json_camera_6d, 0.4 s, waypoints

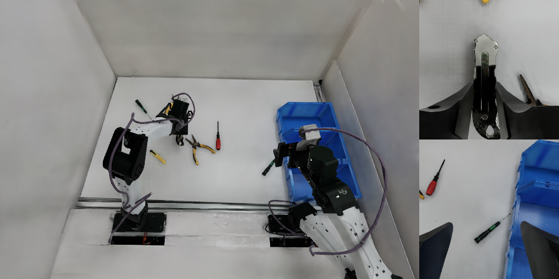R 277 31 823, -19 -61 77, 98 -18 11, 89. L -138 -42 1086, -1 -9 100, 100 3 1, 30. Camera 972, 1 -50 -87
{"right": {"position": [0.277, 0.031, 0.823], "rotation": [-0.071, -0.770, -0.634, 0.979, -0.176, 0.105], "gripper": 0.089}, "left": {"position": [-0.138, -0.042, 1.086], "rotation": [0.030, -0.996, -0.088, 1.000, 0.029, 0.011], "gripper": 0.030}}

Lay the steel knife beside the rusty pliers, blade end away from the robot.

{"right": {"position": [0.277, 0.030, 0.823], "rotation": [-0.071, -0.770, -0.634, 0.979, -0.176, 0.105], "gripper": 0.089}, "left": {"position": [-0.141, -0.049, 1.099], "rotation": [-0.007, -0.987, -0.161, 1.000, -0.009, 0.014], "gripper": 0.000}}
